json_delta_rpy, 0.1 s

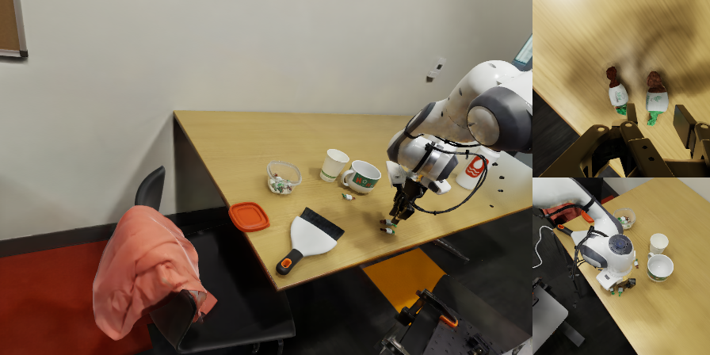R 400 -403 46, -2 1 -100, 54 -84 -2, 40. Camera 295 649 666, 43 -70 -56, -70 -66 28

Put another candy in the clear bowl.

{"arm": {"position": {"x": 0.0, "y": 0.3, "z": -4.1}, "rotation": {"roll": 0.1, "pitch": 0.0, "yaw": -0.1}, "grip": 0.45}}
